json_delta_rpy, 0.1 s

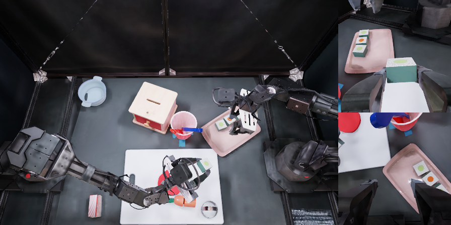R 106 -229 168, -11 33 -94, 98 -15 -16, 50. L -31 -124 136, 48 -83 -26, -87 -50 -1, 36. Camera -230 -25 937, 45 2 -89, 0 -100 -2

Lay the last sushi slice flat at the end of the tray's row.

{"right": {"position": {"x": -8.0, "y": 3.1, "z": 4.0}, "rotation": {"roll": 0.8, "pitch": 1.0, "yaw": -4.0}, "grip": 0.85}, "left": {"grip": 0.00}}
